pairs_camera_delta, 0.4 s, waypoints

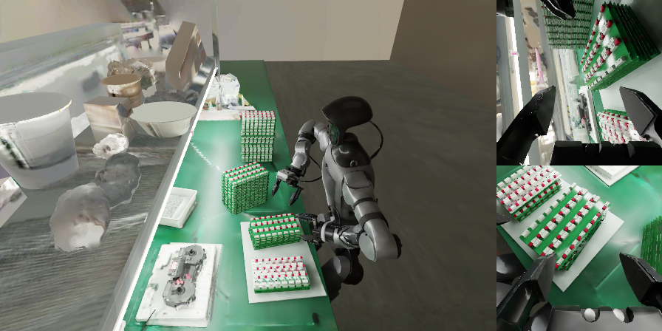R 134 132 1116, -47 88 -8, -74 -34 58, 79. L 184 213 979, -74 -5 67, 24 91 34, 80. Camera 821, -1 -85 -53

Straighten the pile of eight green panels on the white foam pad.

R: position x=-2 y=+0 z=+1 rotation rx=+0.1 ry=-0.2 rz=+0.6 grip=+1 | L: position x=+0 y=+0 z=+0 rotation rx=-0.1 ry=+0.0 rz=+0.0 grip=-1
